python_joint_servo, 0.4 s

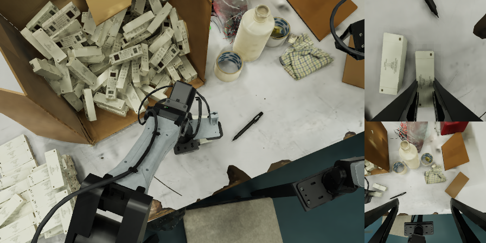R joints -13 76 98 -84 -5 -11, 269 -357 304, 47 -2 -88, -2 -100 1, 98. L joints -42 114 76 -42 17 58, 261 9 17, -8 -32 -94, -98 20 2, 27. Camera 100 106 754, 29 -12 -95, -37 -93 0
right.servo_j([-0.229, 1.330, 1.715, -1.473, -0.088, -0.187])
right.gripper.move(0.098)
left.servo_j([-0.729, 1.994, 1.323, -0.739, 0.299, 1.012])
left.gripper.move(0.027)

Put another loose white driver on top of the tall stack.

left.servo_j([-0.728, 1.939, 1.436, -0.906, 0.297, 1.011])
left.gripper.move(0.016)
